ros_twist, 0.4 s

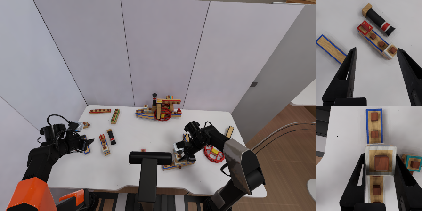R 195 -142 109, -12 50 -86, 98 21 -2, 31. L 243 339 185, 69 -20 -70, -27 -96 0, 52. Camera -100 -13 808, 70 -1 -72, 3 -100 4

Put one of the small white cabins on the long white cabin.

right_twist: {linear: {x: -0.002, y: 0.001, z: -0.017}, angular: {x: -0.01, y: 0.01, z: 0.03}}
right_gripper: {position: 0.000}
left_twist: {linear: {x: 0.000, y: 0.000, z: 0.000}, angular: {x: 0.00, y: 0.00, z: 0.00}}
left_gripper: {position: 0.054}
